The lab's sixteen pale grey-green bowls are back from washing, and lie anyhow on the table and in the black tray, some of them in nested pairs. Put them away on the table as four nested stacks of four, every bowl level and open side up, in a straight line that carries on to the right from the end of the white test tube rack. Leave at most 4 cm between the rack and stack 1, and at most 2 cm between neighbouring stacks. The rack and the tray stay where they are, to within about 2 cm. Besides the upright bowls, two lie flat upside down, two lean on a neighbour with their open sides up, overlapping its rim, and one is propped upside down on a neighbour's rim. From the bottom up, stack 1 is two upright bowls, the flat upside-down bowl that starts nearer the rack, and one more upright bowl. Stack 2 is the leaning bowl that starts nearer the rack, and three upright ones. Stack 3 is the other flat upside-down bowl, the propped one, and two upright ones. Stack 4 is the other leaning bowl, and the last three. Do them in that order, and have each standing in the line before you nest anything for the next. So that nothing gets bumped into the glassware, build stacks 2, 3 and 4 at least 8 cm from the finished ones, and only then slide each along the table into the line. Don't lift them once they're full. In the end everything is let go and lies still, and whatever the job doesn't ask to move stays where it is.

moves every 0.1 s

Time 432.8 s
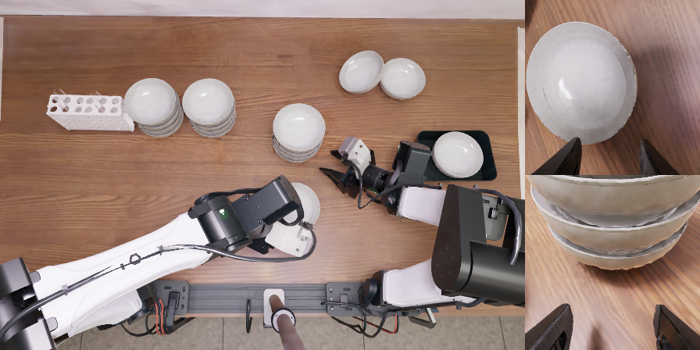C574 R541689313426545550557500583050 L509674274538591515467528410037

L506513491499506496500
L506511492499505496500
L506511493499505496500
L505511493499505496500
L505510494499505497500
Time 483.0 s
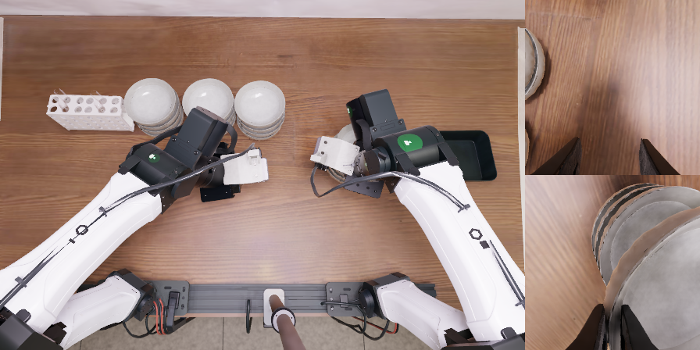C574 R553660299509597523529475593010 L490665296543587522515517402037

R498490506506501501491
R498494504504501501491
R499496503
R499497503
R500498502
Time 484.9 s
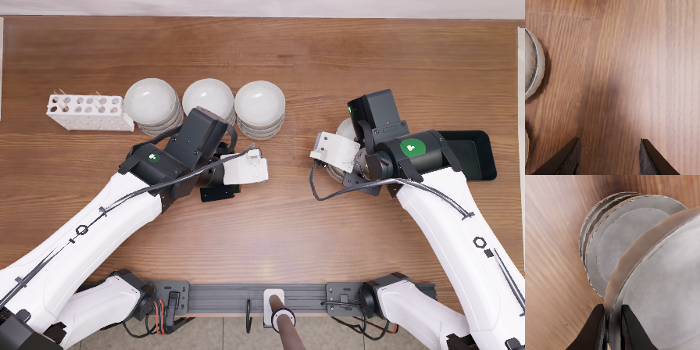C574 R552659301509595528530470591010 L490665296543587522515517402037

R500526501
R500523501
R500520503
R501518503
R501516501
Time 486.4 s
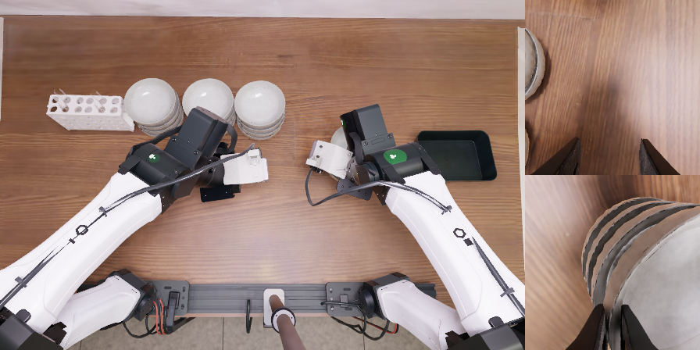C574 R552670301509595529530470590010 L490665296543587522515517402037

R501502500
hold
hold
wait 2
R500501499499500499529
R500501499499500499529
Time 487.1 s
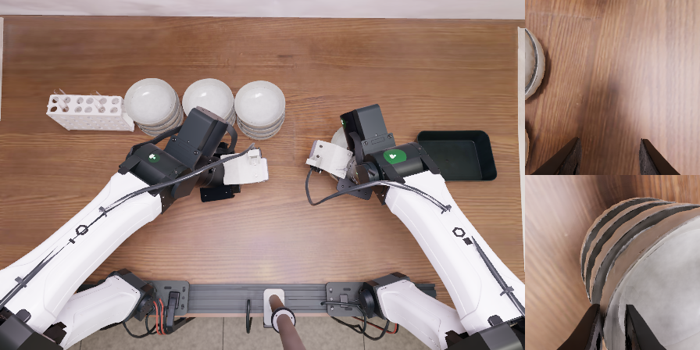C574 R552670302509595529530470590015 L490665296543587522515517402037

R500501499499500500522
hold
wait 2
R498490495
R498480492
R497466491501501504500
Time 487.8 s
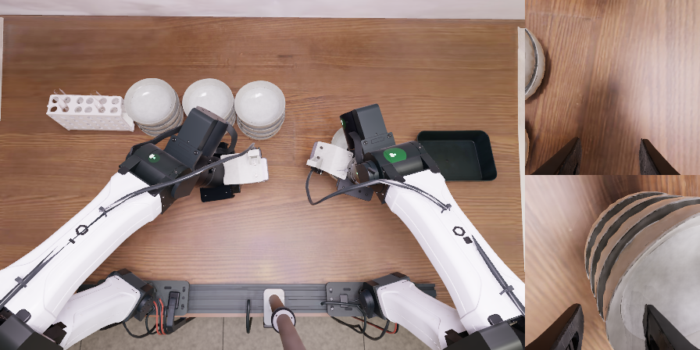C574 R552669300510596527530471591037 L490665296543587522515517402037

R496454491504502508500
R499450489507504515500
R502453485507506521500
R513469481506507525500
R517481479506505526500
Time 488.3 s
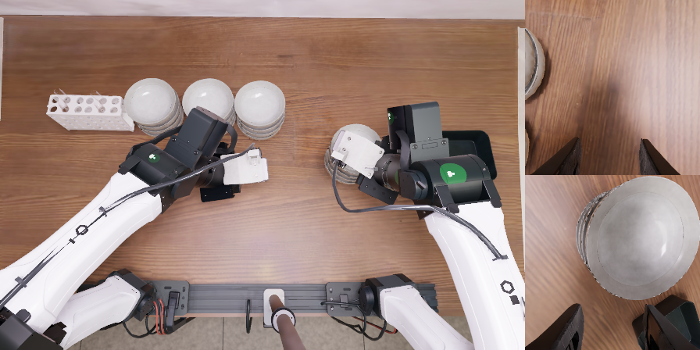C574 R556654298498593537542467585037 L490665296543587522515517402037

R518501480506502527513
R514517480507499527513
R508526486508497528507
R505524494513496528500
R503521500516496527500
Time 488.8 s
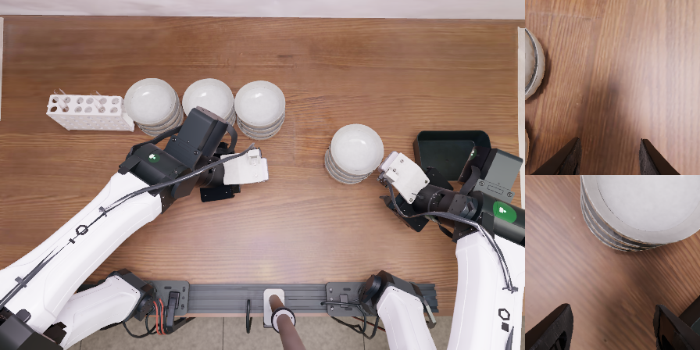C574 R569664288474586544565482574049 L490665296543587522515517402037

R504521503518497527500
R503522504519497526500
R503523505519499526500
R502523507520500525500
R501522509520501524500
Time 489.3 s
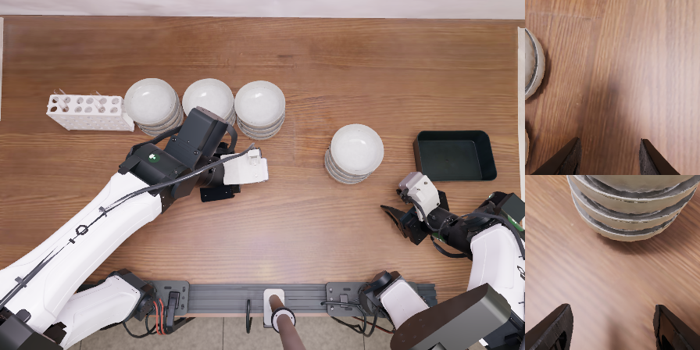C574 R573679287451567556574498567049 L490665296543587522515517402037

R499510510518500516500
R496507515517501512500
R494504518516501510500
R491509517513502512500
R493504513509502510500
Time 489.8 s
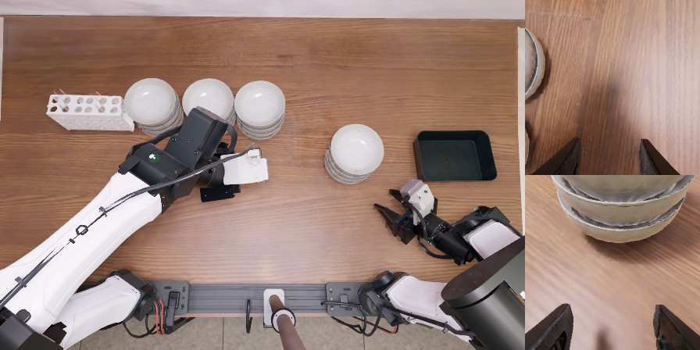C574 R573687289444553564576500565049 L490665296543587522515517402037

R492498514508502506500
R492495515506502504500
R489496514505501505500
R491495513504501505500
R493494512504502505500
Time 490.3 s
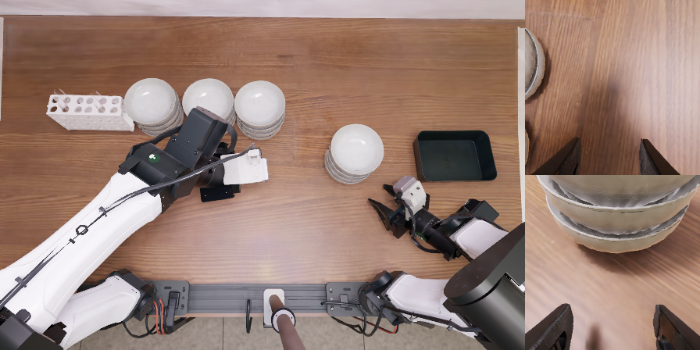C574 R570690293444550566576498565049 L490665296543587522515517402037

R492495511503501505500
R491495510503501506500
R492494509503501505500
R493494506502501505500
R494493504502500505500
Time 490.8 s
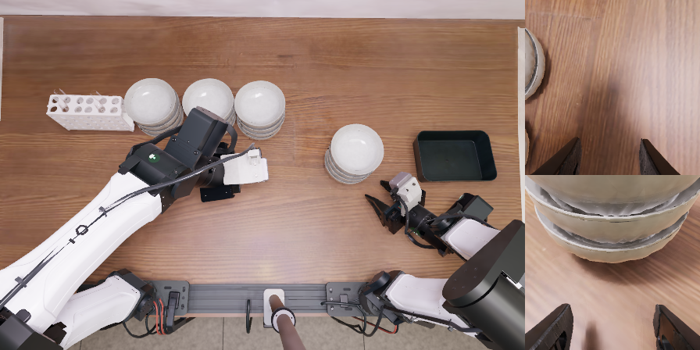C574 R569691296445549568577498564049 L490665296543587522515517402037

R494493503502500505500
R494493502502500505500
R493493501502499505500
R494493500502499505500
R496495500501499503500
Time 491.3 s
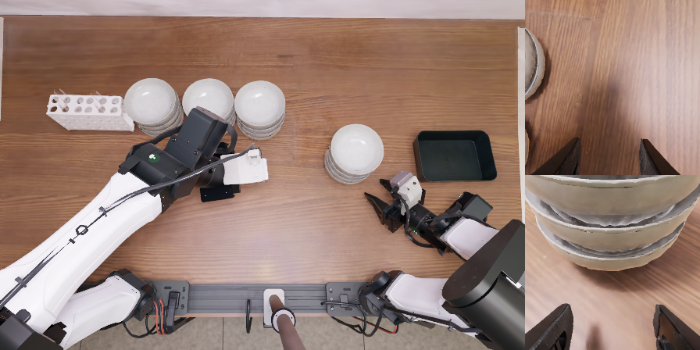C574 R569690297444547568577499564049 L490665296543587522515517402037

R497496500
R498498499
hold
hold
hold
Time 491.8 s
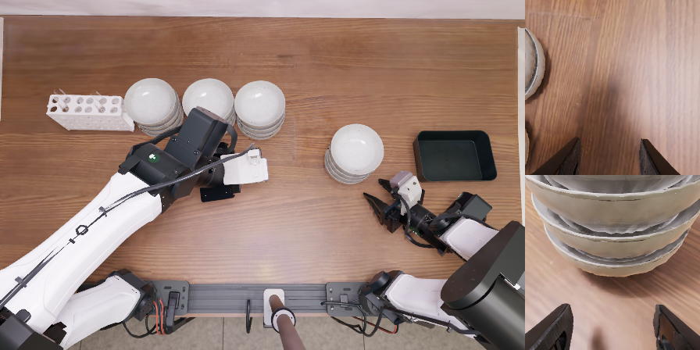C574 R567689296443546568577500564049 L490665296543587522515517402037

hold
hold
R502500501
R502500501
R502500501
R502500501
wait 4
R497501505
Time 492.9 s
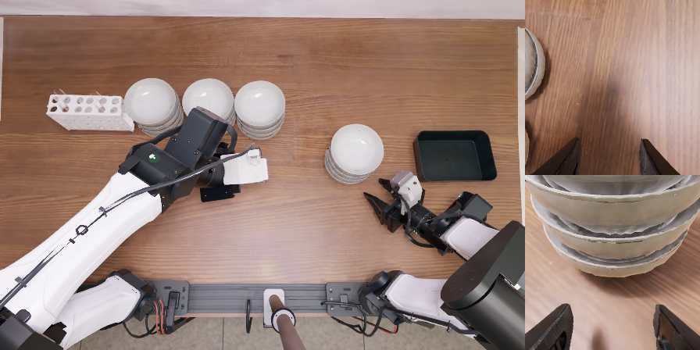C574 R568689297443546568577500564049 L490665296543587522515517402037

R494501509
R491501513500499500500
R491502515
R490503516
R489504516
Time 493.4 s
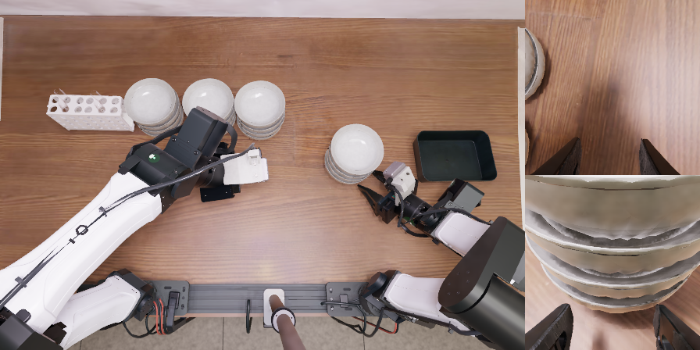C574 R564688301440544567574499567049 L490665296543587522515517402037

R488505517498503500500
R487505519498504500500
R487505521499504500500
R487505522499504500500
R488504523499505500500
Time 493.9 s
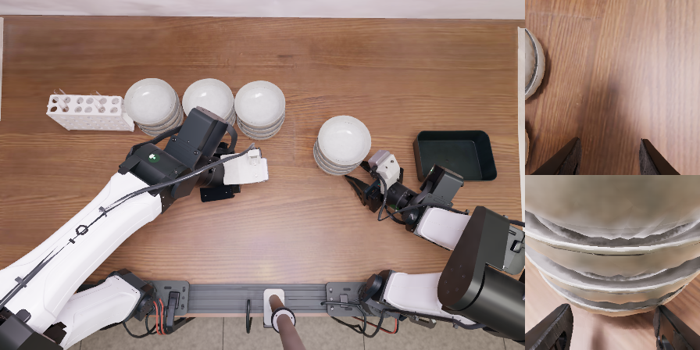C574 R556689308439545565573501568049 L490665296543587522515517402037

R488503524500505499500
R489501524501505499500
R489501525501505499500
R490499527502505499500
R489497529503505499500
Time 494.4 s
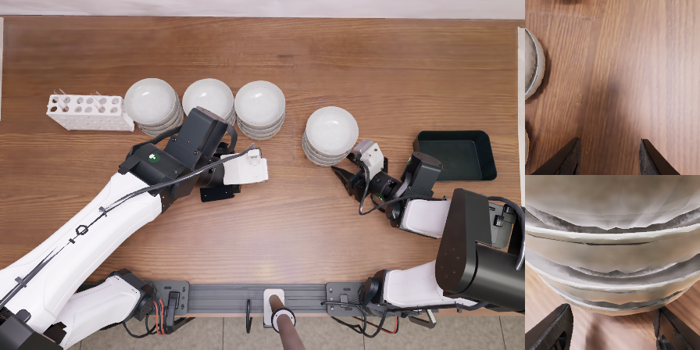C574 R549691314438547563573504569049 L490665296543587522515517402037

R490496530504505499500
R491495530504505499500
R492495529504505499500
R493494527504505498500
R497494521504505498500
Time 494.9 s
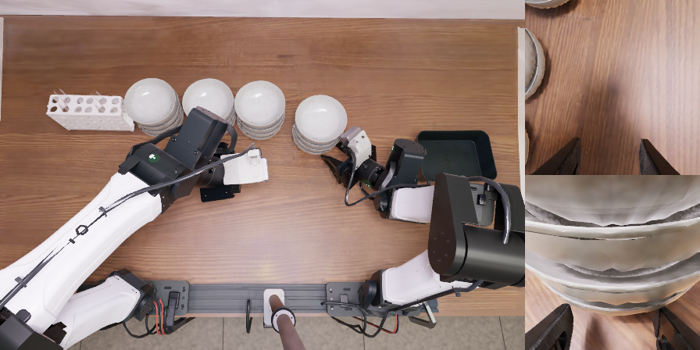C574 R544691321439548563573504568049 L490665296543587522515517402037

R497495520504505499500
R497496519504505499500
R497496518504504499500
R498494518505504499500
R498494517505504499500
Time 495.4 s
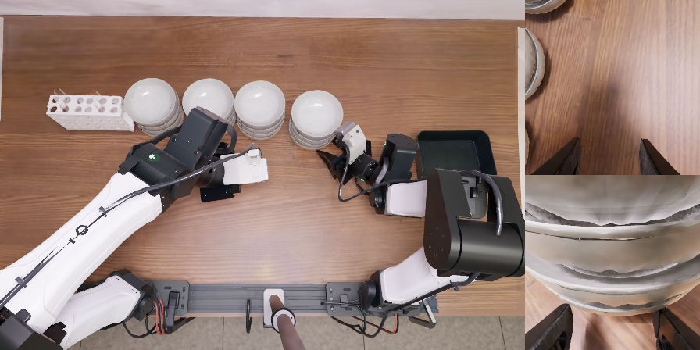C574 R542692324440548563574504567049 L490665296543587522515517402037

R498494517505504499500
R497494518505503499500
R497493518506503499500
R498493516506503499500
R500493513505503499500
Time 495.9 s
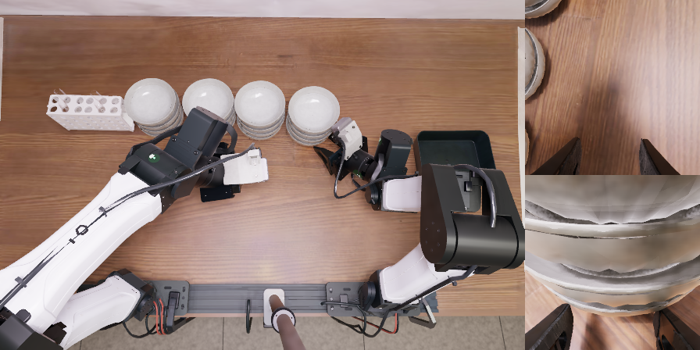C574 R540692327440548564574504567049 L490665296543587522515517402037

R501493512505503499500
R501494511505503499500
R501494511505503500500
R501494510505503500500
R502494510505503500500
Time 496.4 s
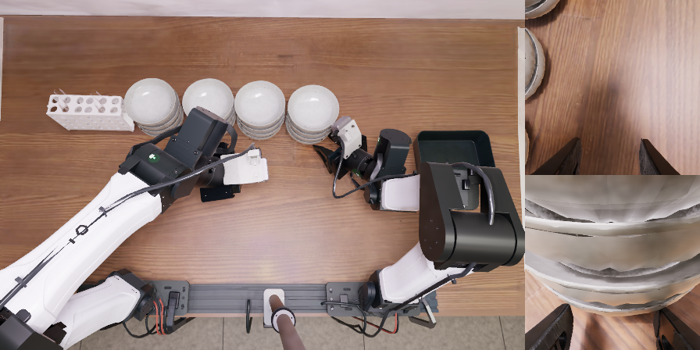C574 R540692328441548565575503566049 L490665296543587522515517402037

R502494508504502499500
R502495506503502499500
R501496503
R500498501
hold
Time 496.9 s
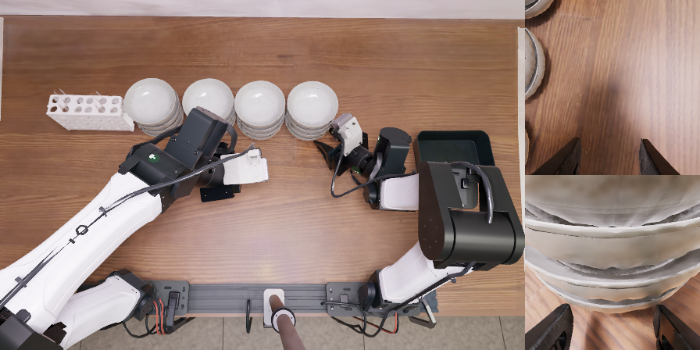C574 R540691330443546568576500565049 L490665296543587522515517402037

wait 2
R505496493
R510492486
R517486478499500499500
R520483469496500499500
R510483464490501497500
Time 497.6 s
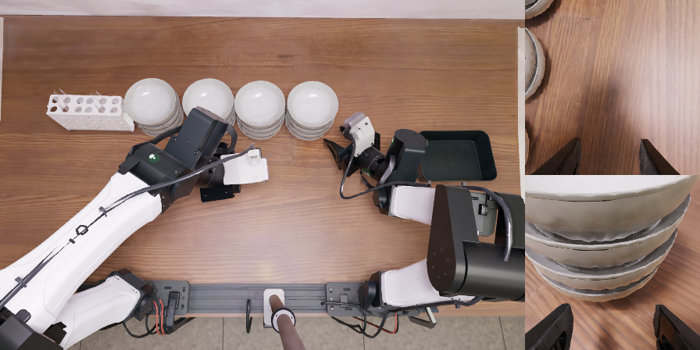C574 R545684328446544571578496562049 L490665296543587522515517402037

R499486460485502496500
R488489460480504496500
R484495461476506495500
R483499465474509494500
R485497470474511494500
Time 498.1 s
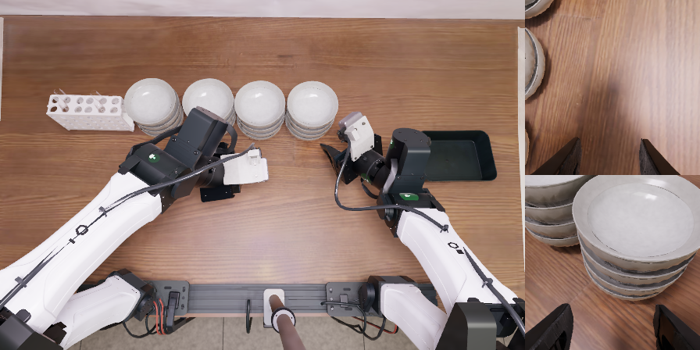C574 R539668319451554569580497560049 L490665296543587522515517402037

R489495471475513493500
R493494471475514492500
R501503476479512494500
R508511481484509495500
R512519485487507496500
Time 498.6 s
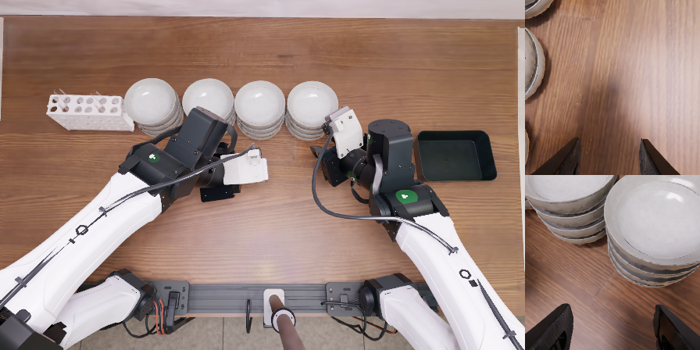C574 R534662313460567563585501552049 L490665296543587522515517402037

R509516488490504497500
R506511491493503498500
R505508492495502498500
R503506494496501499500
R502503496
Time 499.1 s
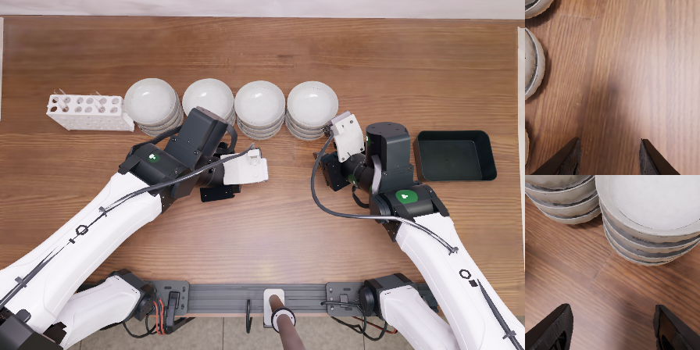C574 R536665311464572560587503549049 L490665296543587522515517402037

R501501498
hold
hold
R499498501
R499498501
R499498501
R499498501
R499498501
R499498501
R499499501
R499498501
R499499501
R499499501
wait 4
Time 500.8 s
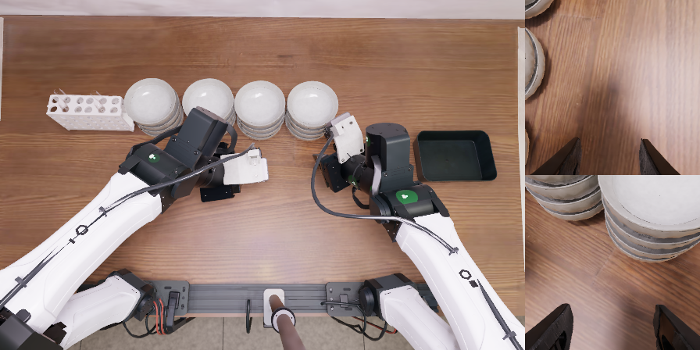C574 R536666310464572559587504549049 L490665296543587522515517402037

hold
hold
hold
hold
hold
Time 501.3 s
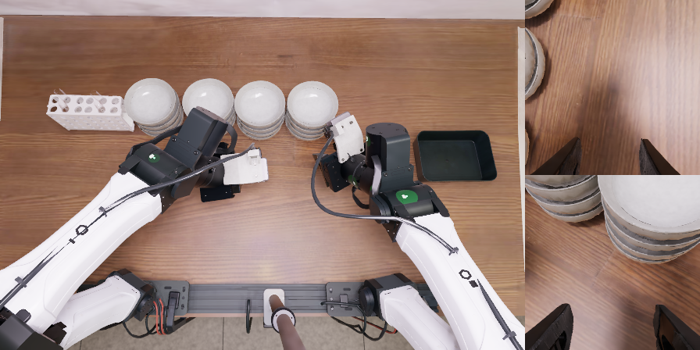C574 R536666310464572559587504549049 L490665296543587522515517402037

hold
hold
hold
hold
hold
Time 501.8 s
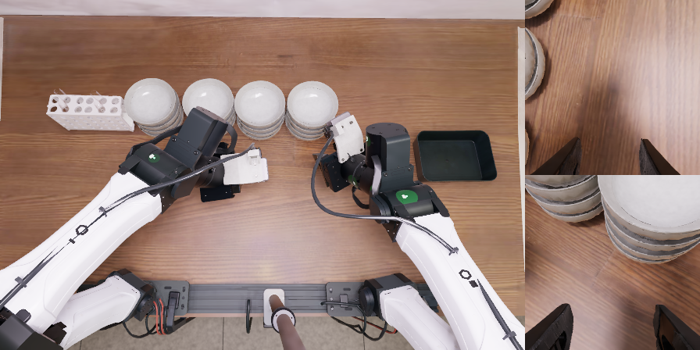C574 R536666310464572559587504549049 L490665296543587522515517402037

done
